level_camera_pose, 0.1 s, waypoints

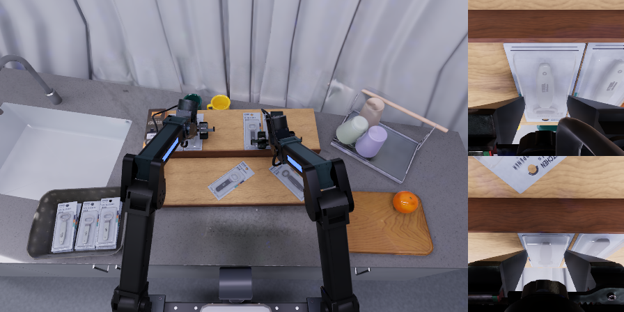R 133 929 569, 0 77 63, -100 1 -1, 52. L -163 930 597, 0 87 49, -100 0 -1, 49. Camera 1035, -1 88 47, 100 1 0
R533732392500577563400501499052 L459732399500587549400500499049

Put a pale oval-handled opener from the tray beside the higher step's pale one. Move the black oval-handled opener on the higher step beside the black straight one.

R533732392500577563400501499057 L459733399500587549400500499056
